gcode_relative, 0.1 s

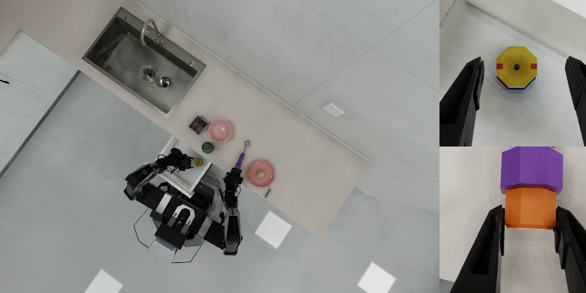R 421 -148 37, 69 9 -72, 14 -99 1, 28. L 325 120 11, 29 -65 -70, -92 -40 -1, 49. Camera 422 -28 1478, 5 3 -100, 49 -87 0

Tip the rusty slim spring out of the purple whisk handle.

T1 G91 G1 X0.0 Y0.0 Z0.0 A0.0 B0.0 C0.0 S0.0
T2 G91 G1 X0.0 Y0.0 Z0.0 A0.0 B0.0 C0.0 S47.5
